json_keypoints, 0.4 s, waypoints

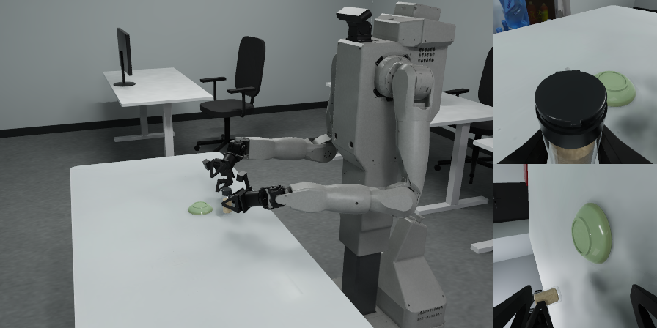R 615 -187 80, 68 58 -46, -36 -28 -89, 85. L 642 41 96, 69 -67 -27, -70 -72 -1, 38. Base. Camera 1202 1731 894, -33 -88 -34, -94 35 0
{"right": {"points": [533.4, -256.7, 134.8, 633.3, -172.4, 126.9, 595.7, -201.9, 33.4]}, "left": {"points": [559.2, 122.0, 127.7, 621.9, 20.7, 95.2, 662.5, 62.3, 95.8]}, "base": [0.0, 0.0, 0.000]}

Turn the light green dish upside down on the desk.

{"right": {"points": [528.3, -268.5, 141.9, 629.2, -185.0, 134.5, 591.9, -215.6, 40.0]}, "left": {"points": [559.2, 121.9, 127.9, 625.9, 24.8, 95.3, 658.5, 58.2, 95.7]}}
